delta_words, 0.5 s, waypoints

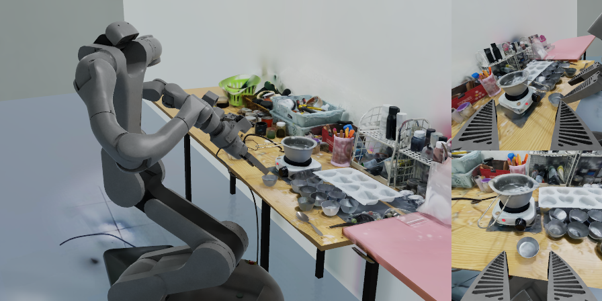R 119 718 1792, 62 71 34, 48 0 -88, 81. L 75 641 1950, 87 37 -34, -44 26 -86, 119. Camera 799, 0 34 94, 100 0 0

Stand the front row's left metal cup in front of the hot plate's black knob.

R left 8 up 15 near 6 tipaway 0 open 1 L close 1
